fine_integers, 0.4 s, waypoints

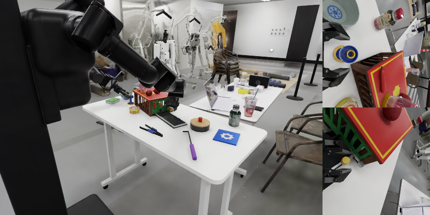R 615 -27 48, 45 51 -73, 60 -78 -18, 38. L 544 366 70, 66 -39 -64, -51 -86 -1, 70. Camera -326 -869 542, 66 66 -36, 70 -71 0
61483,-2660,4842,-25033,-7535,-8686,3816,54393,36584,7020,25712,-7095,11983,6970

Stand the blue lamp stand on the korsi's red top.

61471,-2660,4832,-25032,-7542,-8685,3866,56051,35568,5508,25682,-7095,11967,6604
